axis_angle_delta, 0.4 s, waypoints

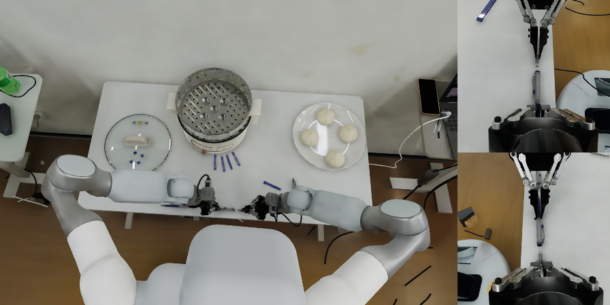R 337 -65 9, -1 65 -76, 100 1 0, 5. L 335 35 12, 1 -43 -90, -100 -2 0, 8. Camera 59 -9 1381, 35 1 -93, 7 -100 1

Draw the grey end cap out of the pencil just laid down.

right position: 0.0 -0.1 0.2; rotation: -0.51 -0.42 -0.75 0.2; gripper: 0.0
left position: 0.0 0.0 0.0; rotation: 0.76 0.59 0.27 0.4; gripper: 0.0
